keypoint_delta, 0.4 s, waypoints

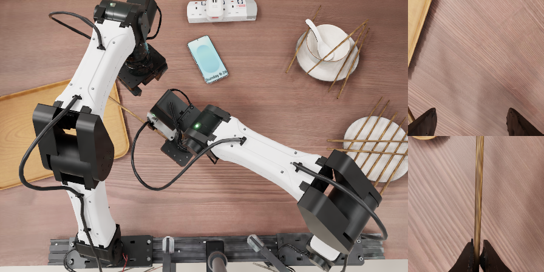R -74 796 226, -32 94 13, 58 9 81, 4. L -147 761 371, 1 100 -4, 71 2 70, 57. Camera 889, -1 95 30, 100 1 0

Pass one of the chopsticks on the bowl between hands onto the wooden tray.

R519500520523503529523499518 L498490498503499509496501502
